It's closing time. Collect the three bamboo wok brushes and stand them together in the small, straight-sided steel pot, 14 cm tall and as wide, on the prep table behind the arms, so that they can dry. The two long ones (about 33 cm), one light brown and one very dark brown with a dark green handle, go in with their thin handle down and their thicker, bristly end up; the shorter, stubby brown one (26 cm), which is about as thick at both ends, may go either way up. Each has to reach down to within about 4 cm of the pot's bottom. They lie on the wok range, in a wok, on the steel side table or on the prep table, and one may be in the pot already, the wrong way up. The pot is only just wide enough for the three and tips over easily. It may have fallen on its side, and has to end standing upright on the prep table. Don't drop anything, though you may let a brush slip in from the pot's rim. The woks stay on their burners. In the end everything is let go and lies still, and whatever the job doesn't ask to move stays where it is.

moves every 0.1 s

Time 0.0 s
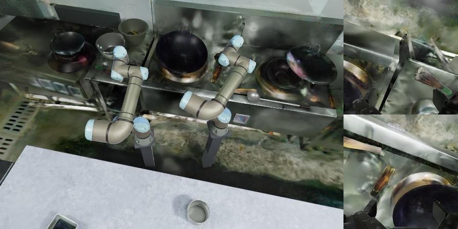C556 R597791573491589544401498486088 L420789547495588547401501488087

L500500500499517509500
L500500500498534518500
L500500500497547525500
L500500500496547525500
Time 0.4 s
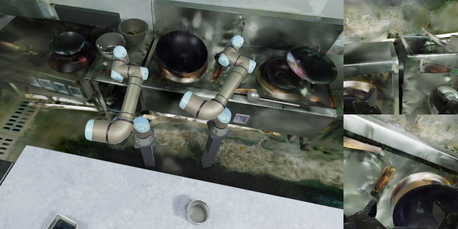C556 R597791573491589544401498486088 L420789547495588547406480528087

L500500500496547525500
L500500500496547525500
L500500500497546524500
L500500500497546524500
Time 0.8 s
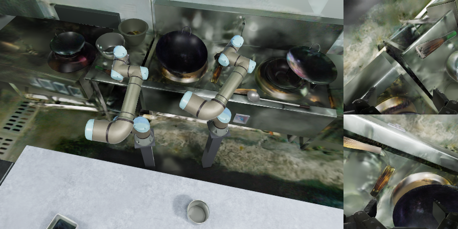C556 R597791573491589544401498486088 L420789547495588547448458574087

L500500501498530515500
L500500501499513507500
hold
hold
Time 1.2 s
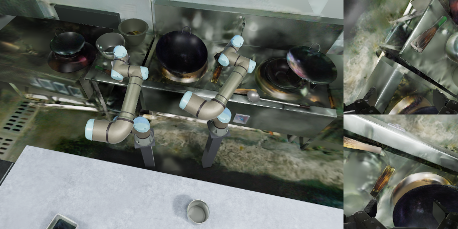C556 R597791573491589544401498486088 L420789547495588547467454583087

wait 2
L499499503
L496499512499502502500
L492500526497505505500
L487502540496509508500
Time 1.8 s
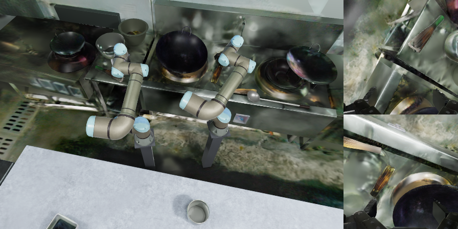C556 R597791573491589544401498486088 L419789553494589545472455585087

L481506553494511510500
L474513564493513512500
L466521573491514513500
L458532579490516513500
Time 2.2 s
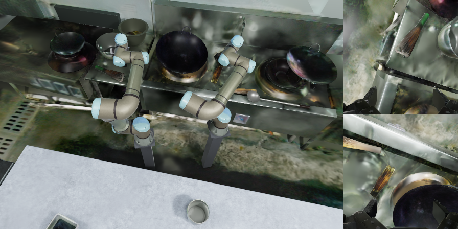C556 R597791573491589544401498486088 L410794577487591539494460591087

L451543581489517512500
L444555580488518512500
L438566576488518511500
L434576569487519510500
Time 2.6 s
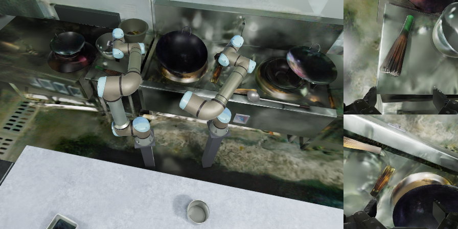C556 R597791573491589544401498486088 L390815606481594529520475595087

L432583560487518509500
L433586549487517508500
L437585539488515506500
L444579528490514505500
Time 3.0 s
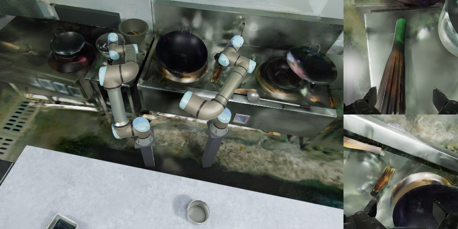C556 R597791573491589544401498486088 L367845624477595519541492591087

L452569519492512503500
L464554511494509502500
L478534506496505501500
L491516503498502501500
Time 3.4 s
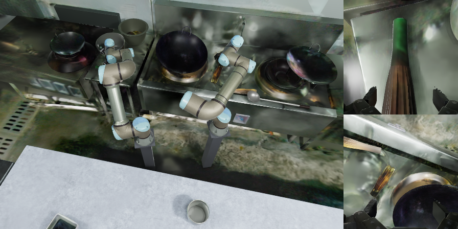C556 R597791573491589544401498486088 L356862629476596515551499586087

L497504501
hold
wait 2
L497516499
L492542497
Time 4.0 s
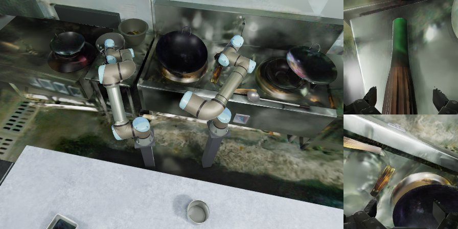C556 R597791573491589544401498486088 L355866629475596515551500586087

L489553496
L493535496
L498512498
hold
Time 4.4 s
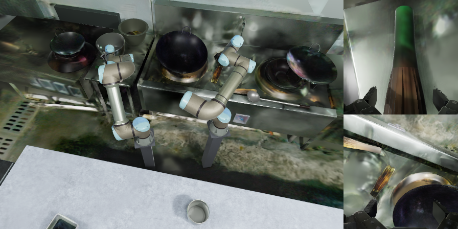C556 R597791573491589544401498486088 L352877628475596515551500586087

hold
hold
L499506501500500500495
L497511502500500500495
L496516502500500500495
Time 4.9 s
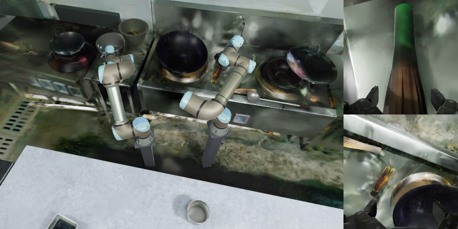C556 R597791573491589544401498486088 L352879629475596515551500586082

L496516502
L496517502
L497515502
L498509501499500499460
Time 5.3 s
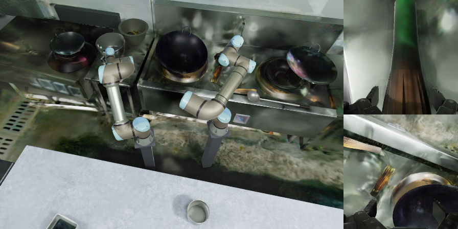C556 R597791573491589544401498486088 L351885629475596515551500586082

L499503501499500499460
L499501500500500500460
L499501500500500500460
L500501500500500500460
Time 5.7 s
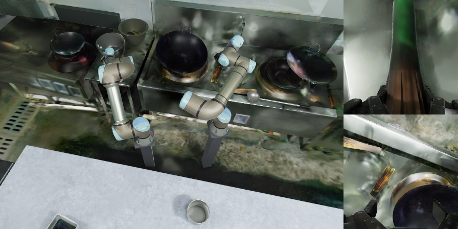C556 R597791573491589544401498486088 L351885630476596515551500586061

L500501499499500500460
L500501500500500500460
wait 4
L501492499
L501483499
L500461500
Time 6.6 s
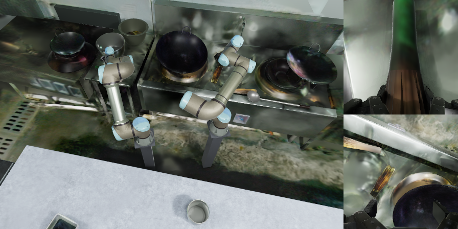C556 R597791573491589544401498486088 L351882629476596514551501586060

L499445502
L500435502
L500436501
L500435501
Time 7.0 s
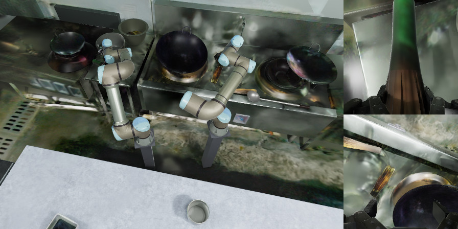C556 R597791573491589544401498486088 L351861629476596514551501586060

L500435501
L500457501
L500479501
L500497501
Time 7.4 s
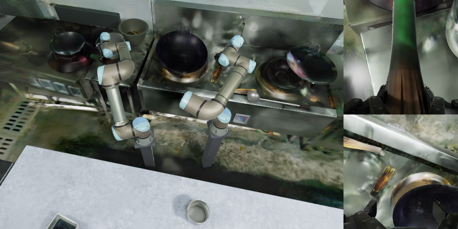C556 R597791573491589544401498486088 L351848629476596514551500586060

L500497501
L500497501
L500498501
L500498500
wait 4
L493498491500498500490
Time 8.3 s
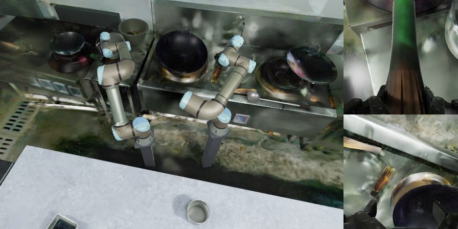C556 R597791573491589544401498486088 L351847629476596514551500586060

L476492465500490498490
L453484425501479496490
L436477382502468493490
L432474346502459492490
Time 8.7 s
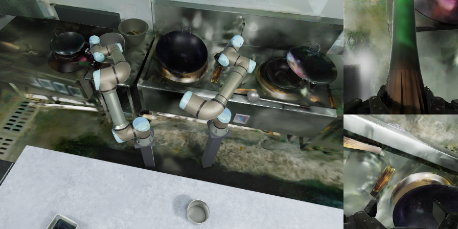C556 R597791573491589544401498486088 L333842600478597509525497597060

L457483391501472495490
L468484376502468495490
L479486349503461493490
L482487364502464494490
